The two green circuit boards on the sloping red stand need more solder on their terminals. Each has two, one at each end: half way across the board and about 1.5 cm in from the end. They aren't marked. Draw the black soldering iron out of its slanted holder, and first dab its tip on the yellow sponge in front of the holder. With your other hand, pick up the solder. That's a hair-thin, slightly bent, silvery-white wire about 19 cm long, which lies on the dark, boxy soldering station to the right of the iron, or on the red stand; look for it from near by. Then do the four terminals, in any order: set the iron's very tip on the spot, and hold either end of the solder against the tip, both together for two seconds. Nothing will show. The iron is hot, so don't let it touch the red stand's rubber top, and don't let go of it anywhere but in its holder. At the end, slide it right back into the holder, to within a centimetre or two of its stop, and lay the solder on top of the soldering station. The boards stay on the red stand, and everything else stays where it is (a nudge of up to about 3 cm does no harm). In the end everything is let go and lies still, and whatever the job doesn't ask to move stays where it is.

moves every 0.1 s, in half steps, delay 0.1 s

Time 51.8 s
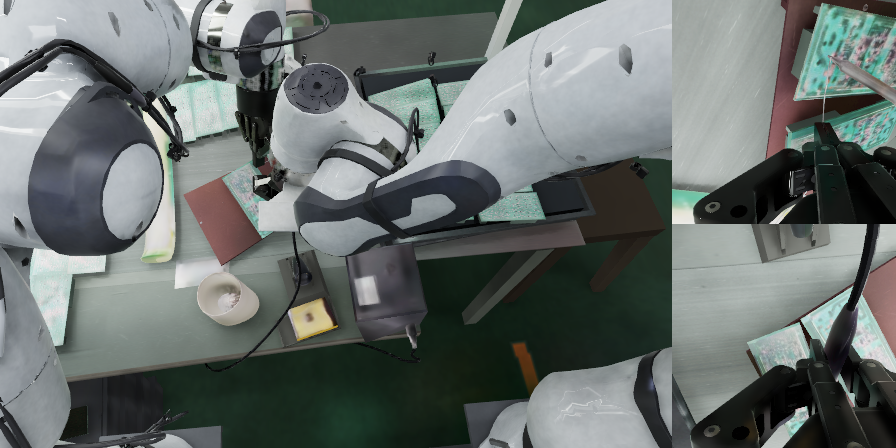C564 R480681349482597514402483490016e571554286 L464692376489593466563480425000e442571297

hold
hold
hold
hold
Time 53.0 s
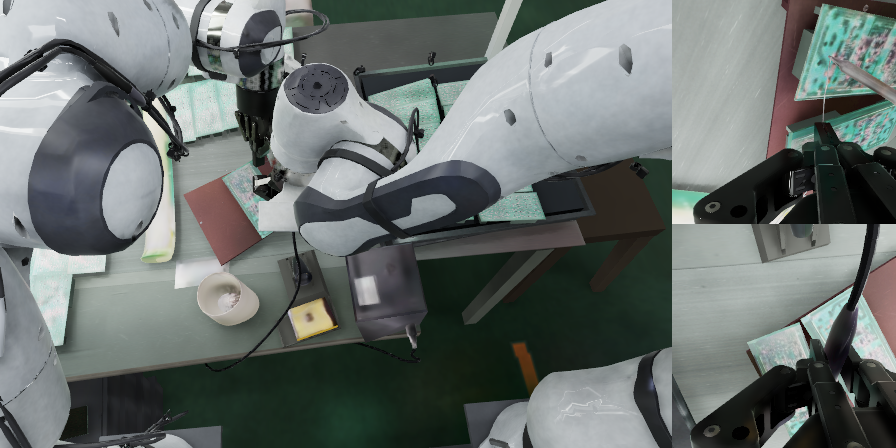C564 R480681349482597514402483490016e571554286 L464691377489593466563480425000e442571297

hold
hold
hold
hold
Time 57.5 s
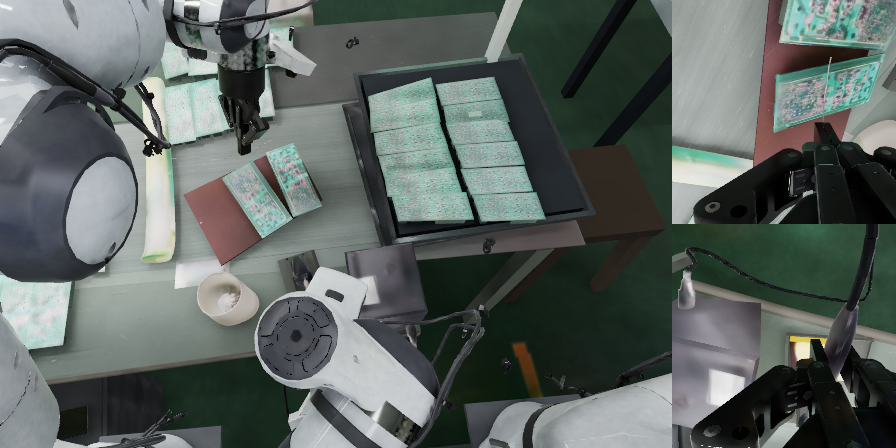C564 R498683287505598517407511465016e573556214 L459677374489593466563480425000e441564290

R485524540
R484520535
R488514526
R489512520
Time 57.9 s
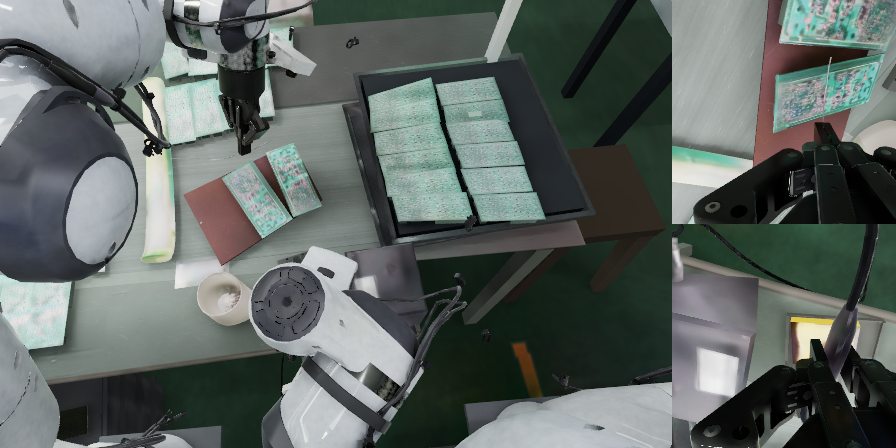C564 R495687296505598517407511464016e564554223 L459677374489593466563480425000e441564290

R492510517
R493508515
R494508511
R494506507
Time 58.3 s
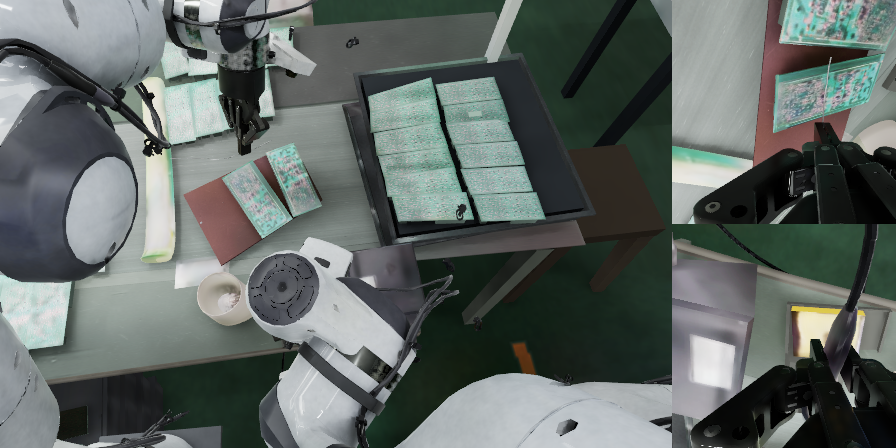C564 R494689299505598517407511464016e561553227 L459677374489593466563480425000e441564290

R494506509
R494506511
R494508511
R497504505
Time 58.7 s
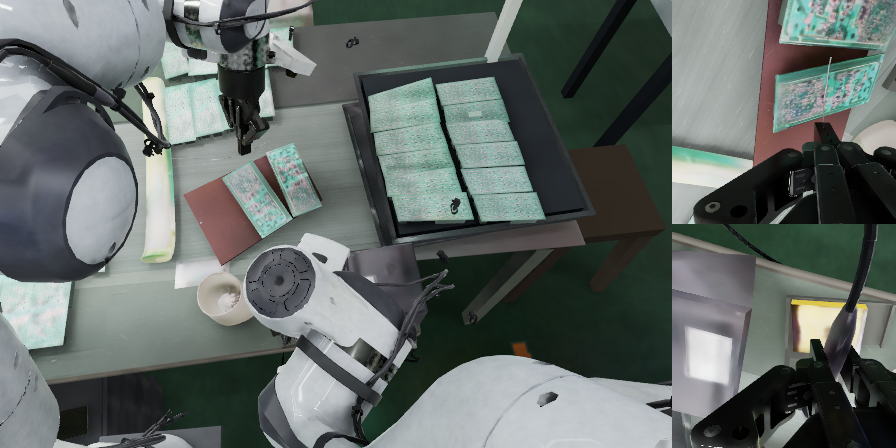C564 R493690301506598517407511464016e559553230 L459677374489593466563480425000e441564290

Re495502497 Le510502500
Le510502500
hold
hold
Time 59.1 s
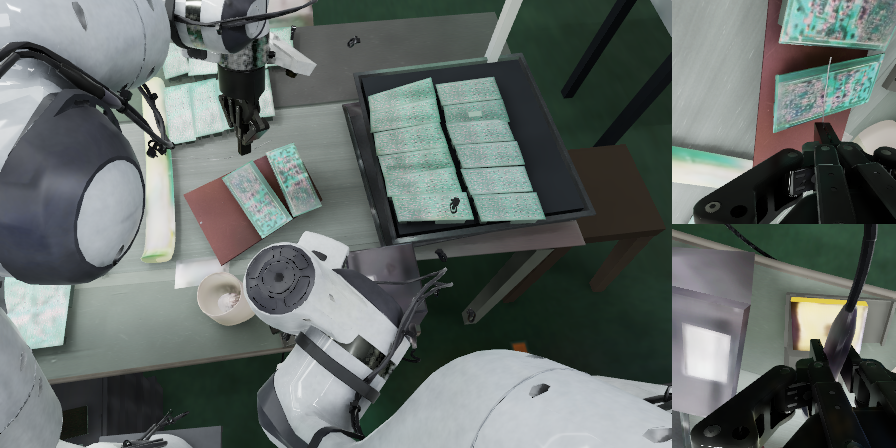C564 R493690301505598517407511464016e558553230 L460677374489593466563480425000e442564289

hold
hold
hold
hold
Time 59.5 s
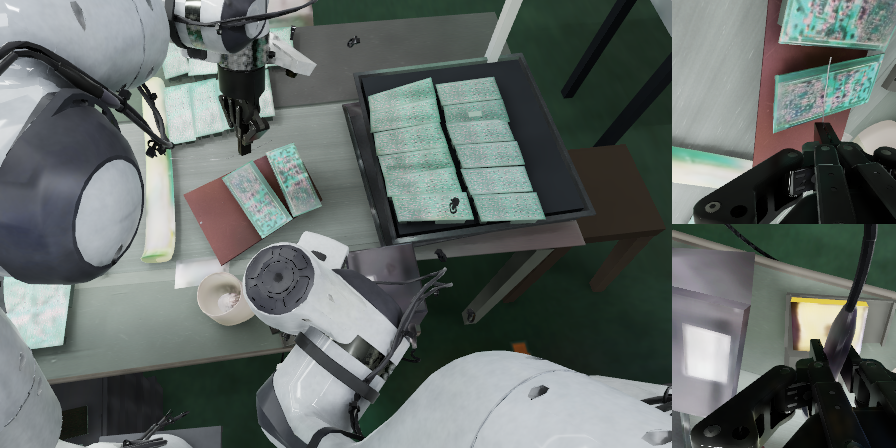C564 R493690301506598517407511465016e558553230 L460677374489593466563480425000e442564289

hold
hold
hold
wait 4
R500500500500500500524
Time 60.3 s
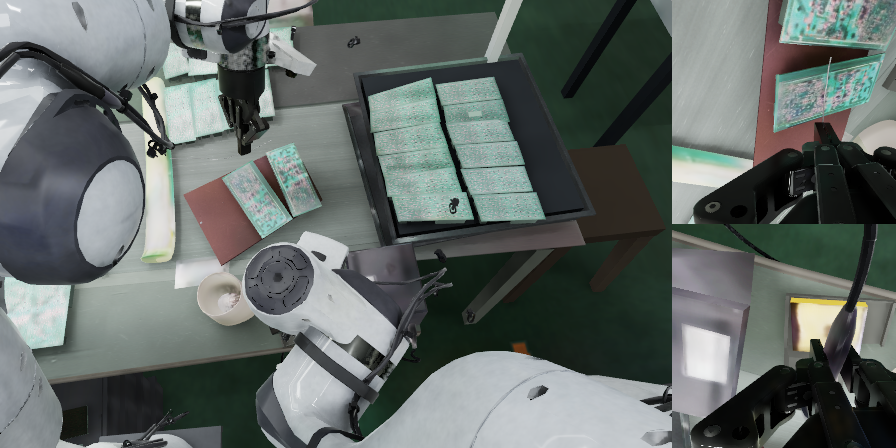C564 R493690301506598517407511464016e558553230 L459677374489593466563480425000e442564289

R500500500500500500524
R500500500500500500524
R500502500500500500517
R500502500500500500508
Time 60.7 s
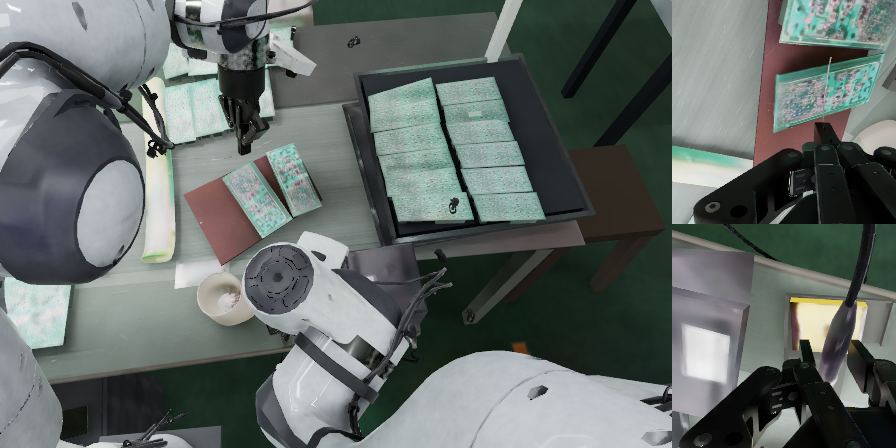C564 R493690301506598517407511464036e558553230 L459677374489593466563480425000e442564289

hold
hold
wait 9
R499484496
R499470494
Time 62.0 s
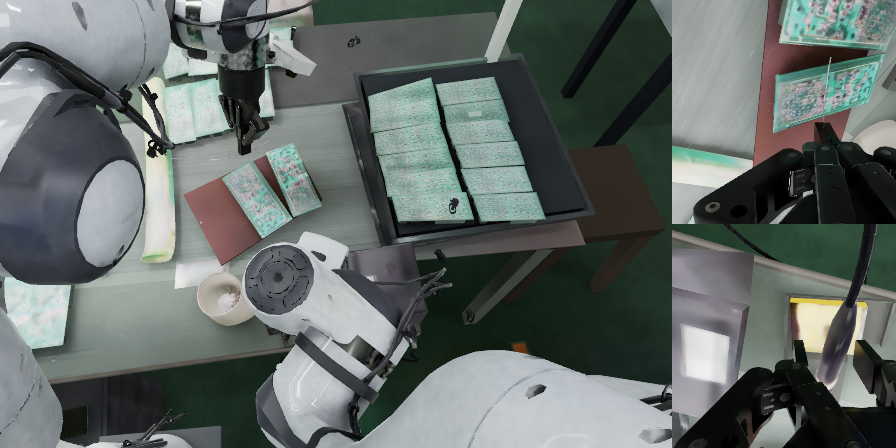C564 R493690301505598517407511464040e559553229 L459677374489593466563480425000e442564289

R506446493 L508500492500504500500
R511432496 L518502483500508498500
R511442498 L518502482502508498500
R531462509500504500500 L524500476503514497500
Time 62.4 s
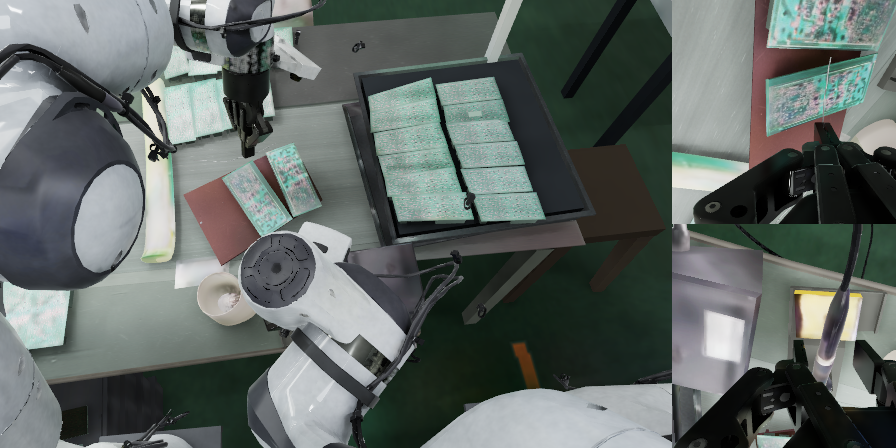C564 R494680300505598517407511465040e564554222 L462677372489594467560480423000e443563288

R554476524500506502500 L527500469503520497500
R567472531 L539502461505520497500
R538480512500502502500 L524502475504512499500
R536484512502504502500 L520502476505514497500
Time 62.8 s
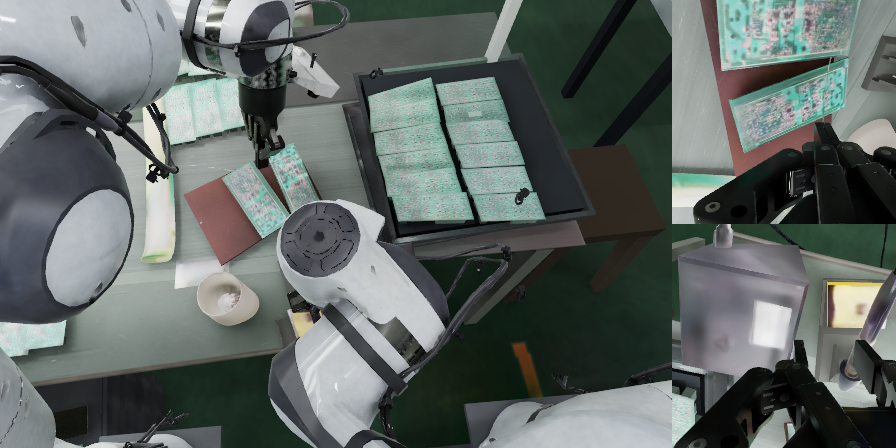C564 R504674305505598517406511468040e570556215 L469678366488595470549480415000e443560283

R549482521 L527502471503520495500
R569476529501504504500 L544502458505524495500
R540484515 L527500471505514497500
R538484514500502502500 L522502476505514497500
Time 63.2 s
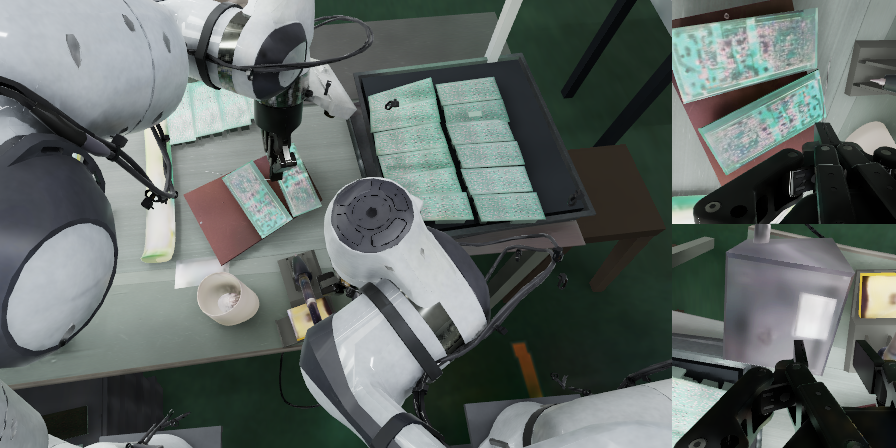C564 R514671310504598518405509471040e574558210 L475678359487596475537481409000e444557278

R549482521500504502500 L527502471503518497500
R567474531500504502500 L544502458505522495500
R541484517 L526500473503514497500
R537484516502502502500 L520502476503514497500
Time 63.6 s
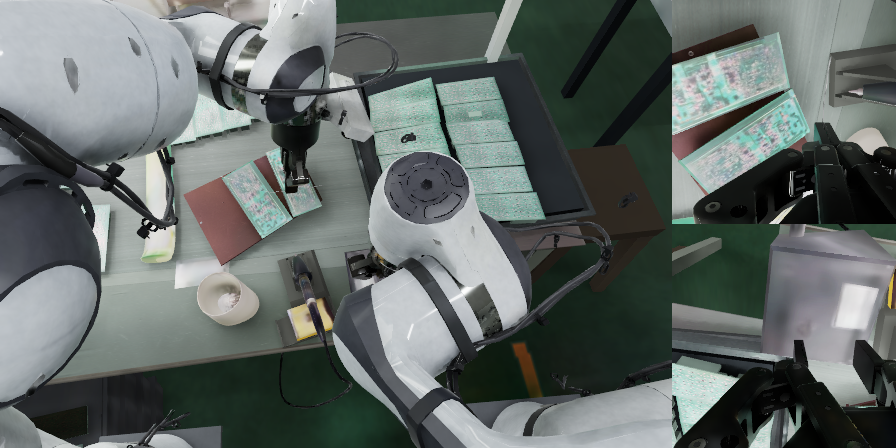C564 R524668314503598518404508474040e576561206 L482678353488597479524482405000e444555273

R550480523502504502500 L529504471503520497500
R569476529502504502500 L548502457505522495500
R541484517 L527498471505514497500
R537484516500502502500 L519500478503514497500
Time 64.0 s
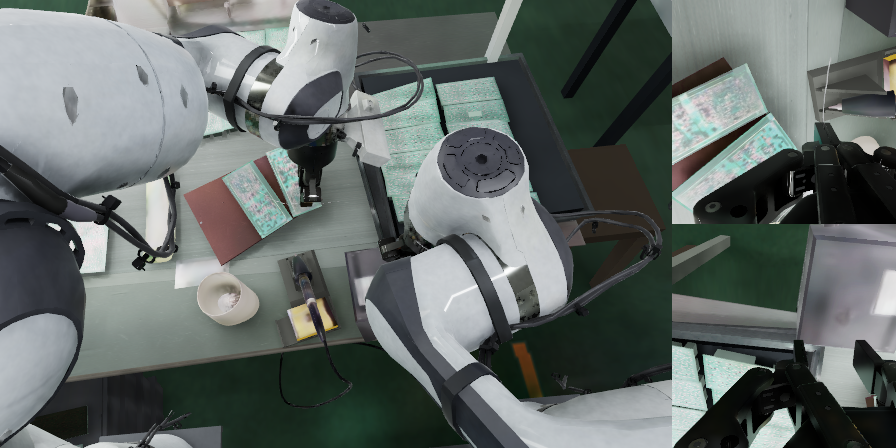C564 R534665319503598519403507477040e577563203 L489678347488598483511484402000e444553268

R548480523500504502500e487514485 L529504471503520495500
R567476531502506502500e481514484 L546504459505522495500
R543484520 L529498471505514497500
R538486514500502502500 L522498476503514497500
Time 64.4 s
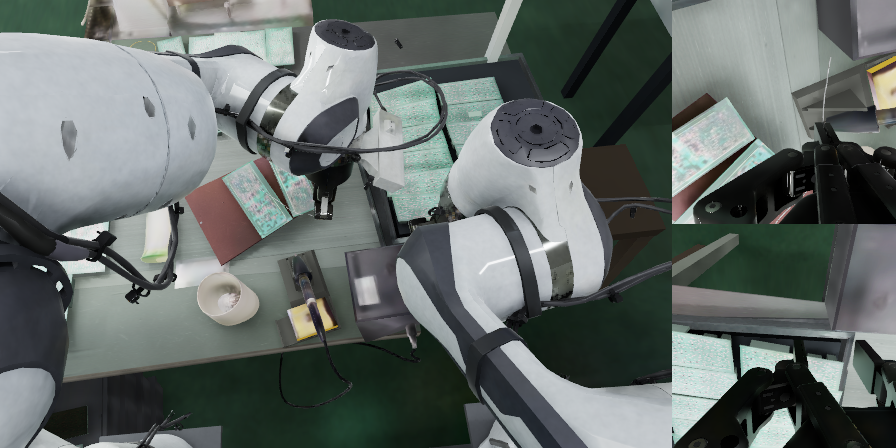C564 R545661325502598519402506480040e574564202 L496678340489599487496487401000e444551264

R549480521500502502500 L529502471503520495500
R567474529502504502500 L544504456506522493500
R541484519 L529500471503514497500
R535484516500502502500 L524500476503514497500
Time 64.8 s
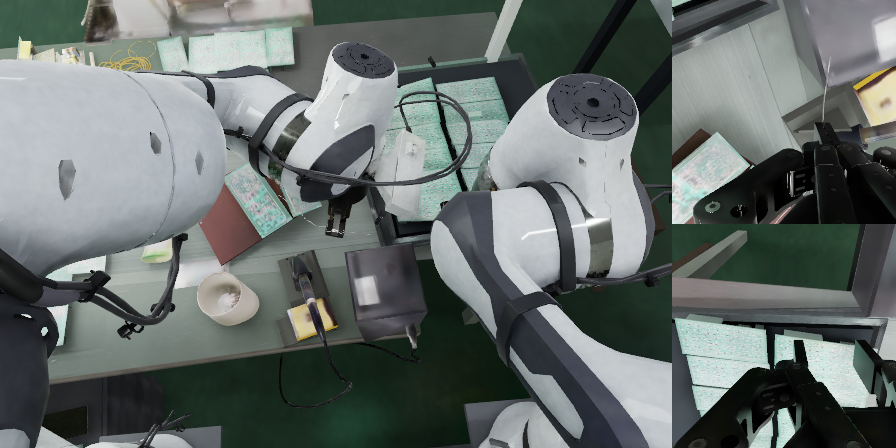C564 R554658329501598520402505483040e572564202 L502679334491599491484489402000e445550260

R547480520500504502500 L531502472503520497500
R567474531499504504500 L546502457505522495500
R541484519 L527500471503512497500
R535486518500502502500 L521500478503514495500
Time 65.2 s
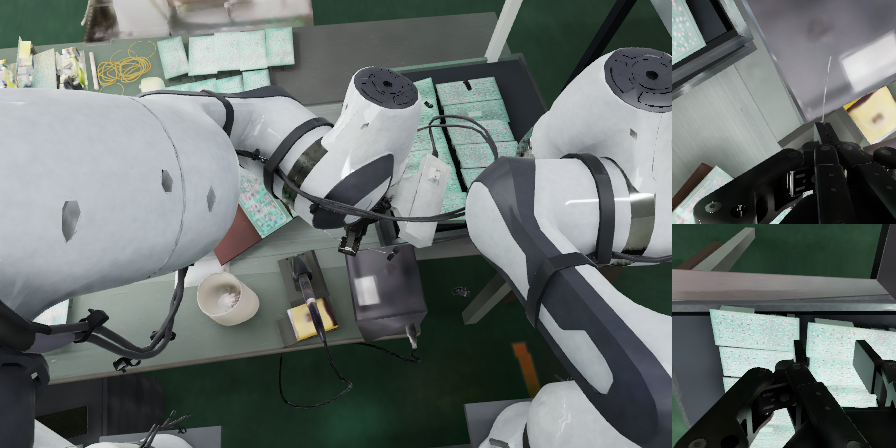C564 R565655334500598520401503486040e569563205 L509679327493600495470493405000e445550257

R546482522502504502500 L531502472503520495500
R566476533502506502500 L547502455504522493500
R542484522 L529500471503514497500
R535484520500502502500 L526506475503514497500
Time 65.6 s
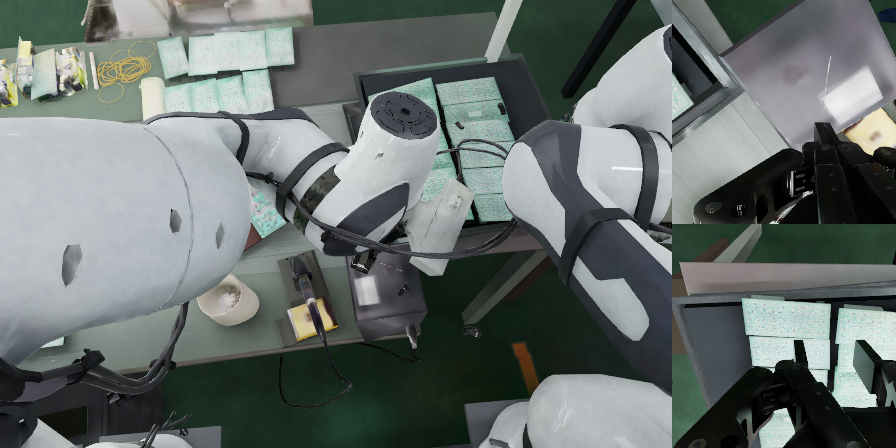C564 R574652338500598520401502489040e568560209 L515679321496600497458496409000e445549255

R542482522 L536510465503520497500
R546482522502502502500 L542510460503518497500
R527490516e491490521 L531518472502508498500
R511492506 L520526484
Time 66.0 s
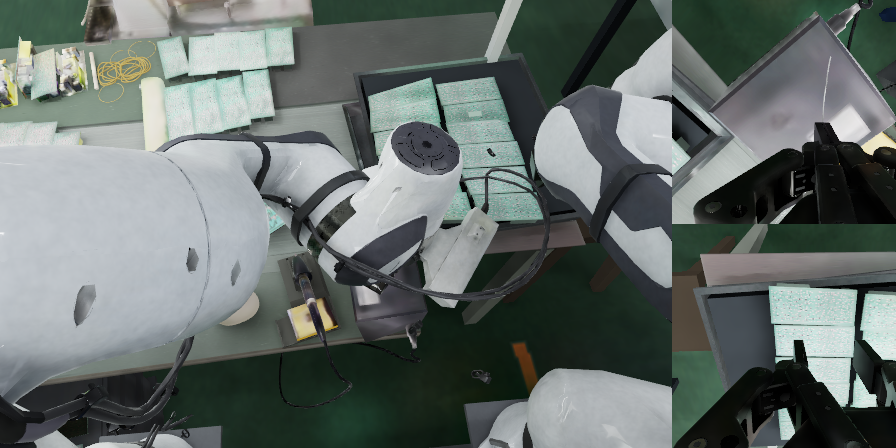C564 R582649342499598521400501491040e567558213 L522680315498600499448499415000e446549253

R511492505 L523530480500502498500
R507492504 L520520484
R502496502 L510514492
L510514492
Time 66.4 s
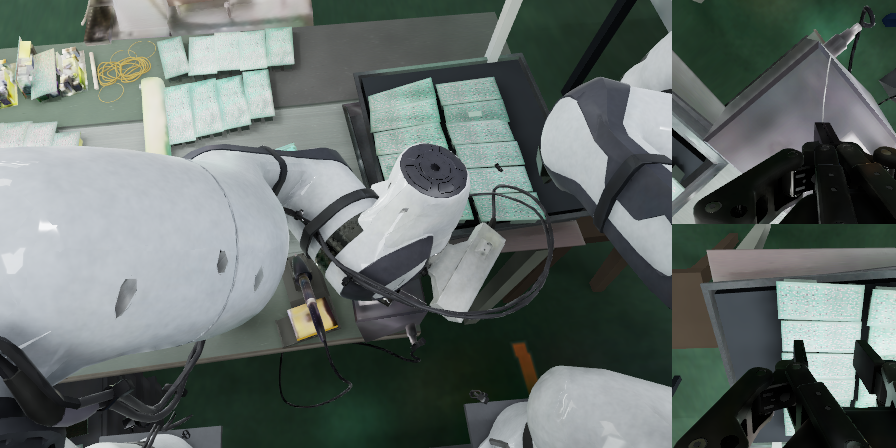C564 R584649343499598521400501491040e566557214 L526685312500600499447499415000e449550256

L510516494
L507514495
L507510497
L505510497
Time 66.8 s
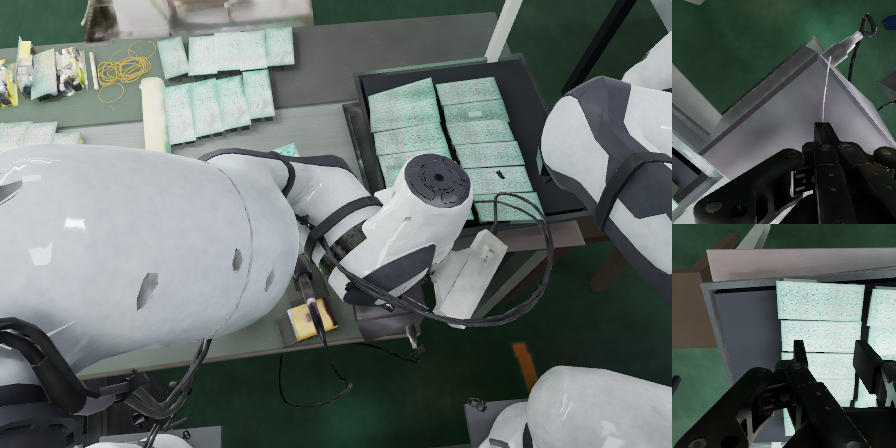C564 R584649343499598521400501491040e566557215 L527688310500600499447499415000e450551257

L502514498
L502512500
L502508500
hold
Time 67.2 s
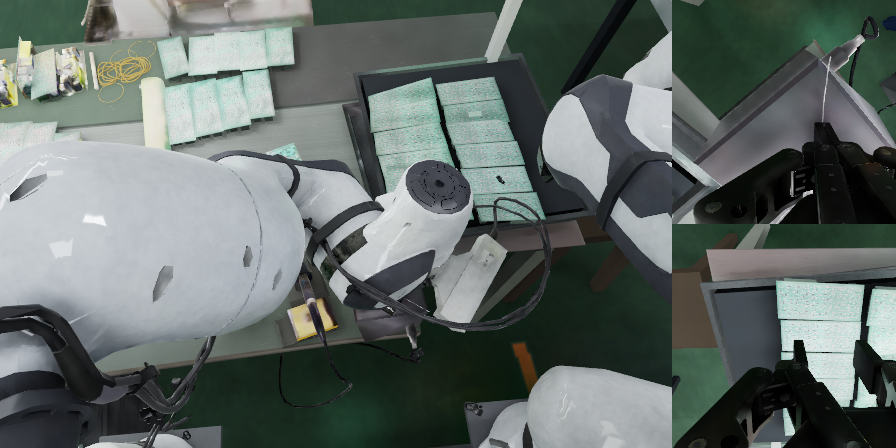C564 R584648343499598521400501491040e566557215 L527690310500600499447499415000e451551258

hold
hold
L502500500502500502524
L500500500500500502524
L500500498500500500520
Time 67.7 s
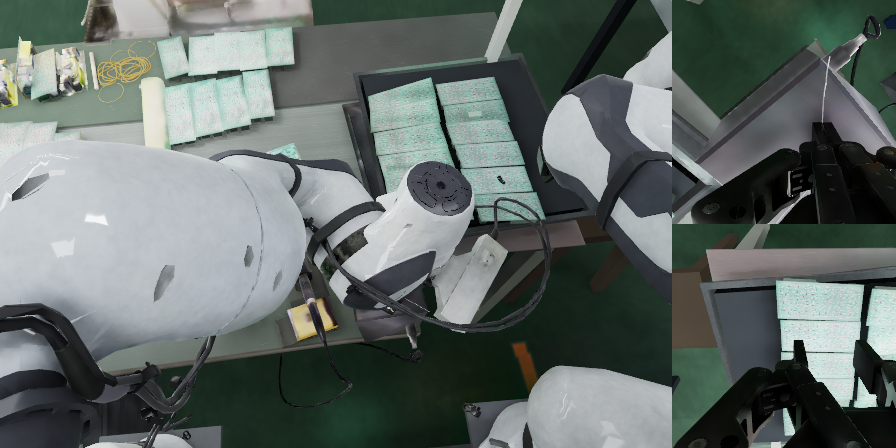C564 R584648343499598521400501491040e566557215 L527690310499600500447499415012e451551259

L500500500500500500512
hold
hold
hold
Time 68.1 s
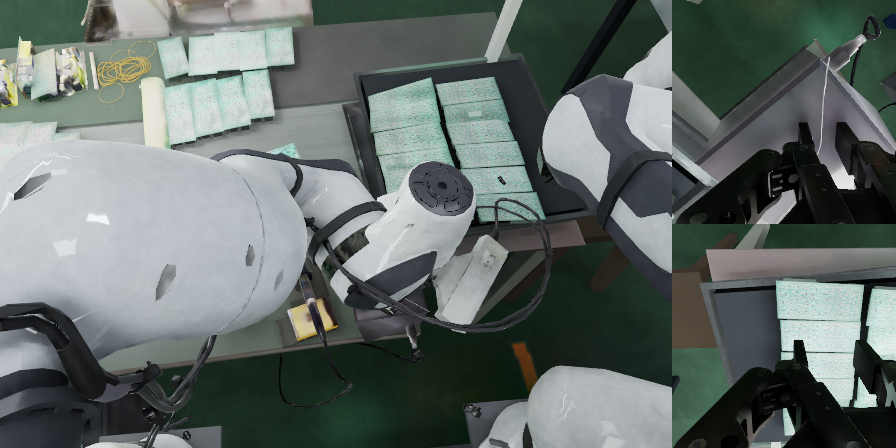C564 R584648343499598521400501491040e566557215 L527690310499600500447499415024e451551259

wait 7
L500490500
L500478500
L500454498
L500440498
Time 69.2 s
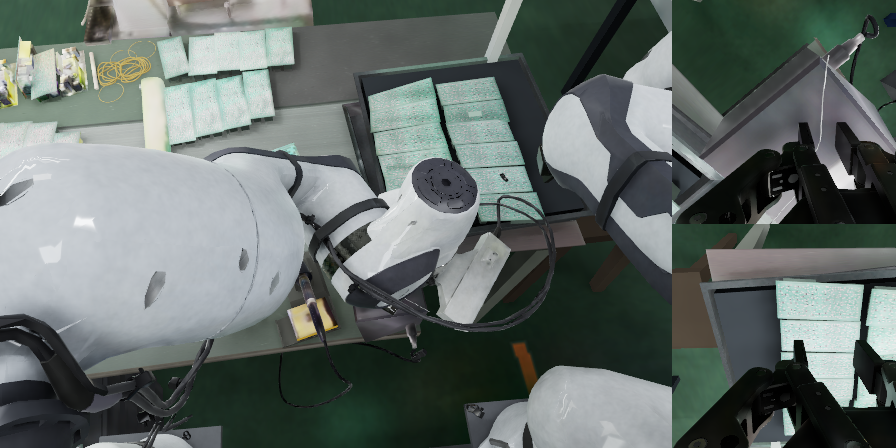C564 R584648343499598521400501491040e566557215 L528687310499600500447500415024e450551257

L500436498
L498440498
L500462498
L500476498
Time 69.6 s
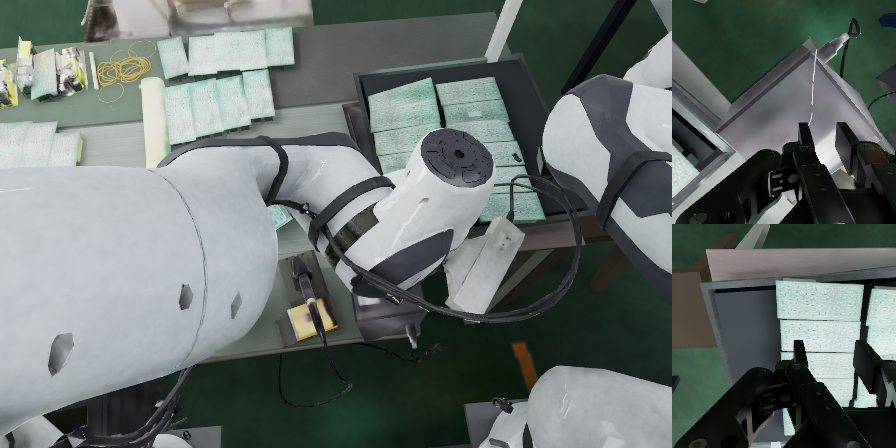C564 R584648343499598521400501491040e566557215 L528673310498600501447500415024e445548250

L500494498
hold
hold
hold
hold
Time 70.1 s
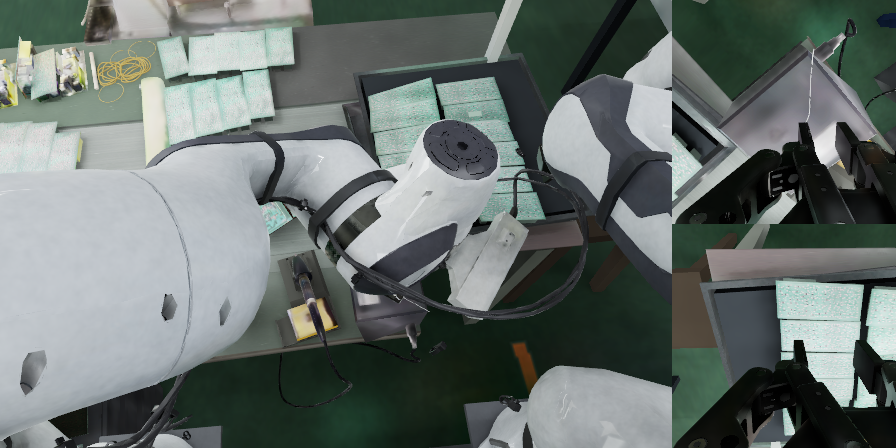C564 R584648343499598521400501491040e566557215 L528672310498600500447499415024e445548249

hold
hold
hold
hold
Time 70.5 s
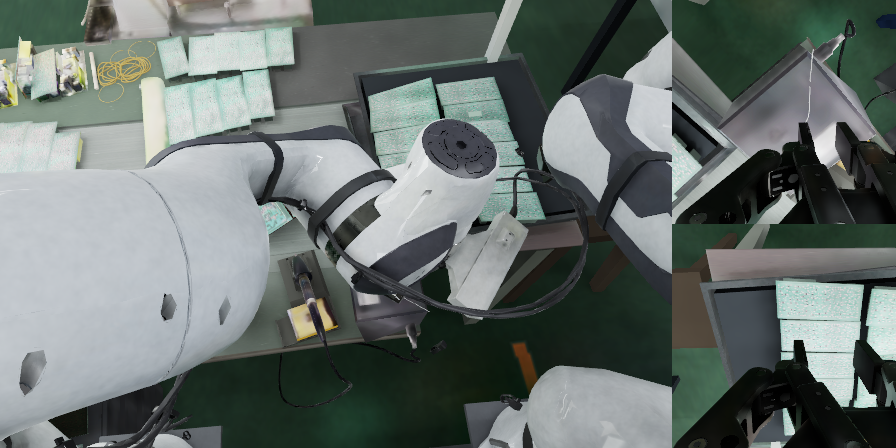C564 R584648343499598521400501491040e566557215 L528672310499600500447499415024e445548248

hold
hold
hold
hold
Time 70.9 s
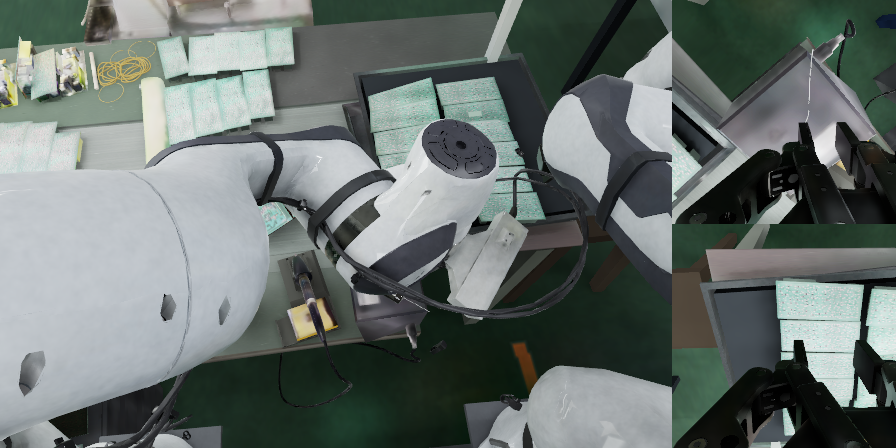C564 R584648343499598521400501491040e566557215 L528672310499600500447499415024e445548248

hold
hold
hold
hold
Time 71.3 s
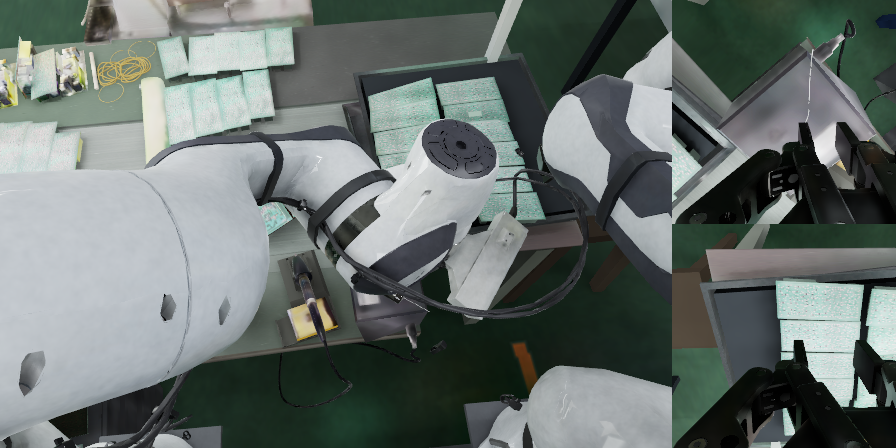C564 R584648343499598521400501491040e566557215 L528672310499600500447499415024e445548248

done
